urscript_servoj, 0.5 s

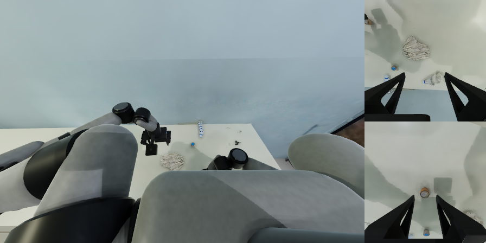R joints 10 58 -42 -143 -78 -49 -84, 218 -75 49, -1 -1 -100, -23 97 0, 49. L joints -3 73 -7 -140 -23 -50 -92, 347 182 201, -3 -3 -100, -4 100 -2, 89. Torso joints 680. Base. Camera 63 58 655, 70 1 -71, 0 -100 -1
servoj([0.1739, 1.0160, -0.7291, -2.4897, -1.3546, -0.8633, -1.4656]) # right
rq_move(117) # right
servoj([-0.0561, 1.2735, -0.1223, -2.4513, -0.3998, -0.8651, -1.6010]) # left
rq_move(3) # left
set_torso([0.680])
set_base([0.000, 0.000, 0.0000])

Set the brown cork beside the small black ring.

servoj([0.1318, 0.9738, -0.7864, -2.3743, -1.4273, -0.8707, -1.3688]) # right
rq_move(147) # right
set_base([0.000, 0.000, -0.0004])
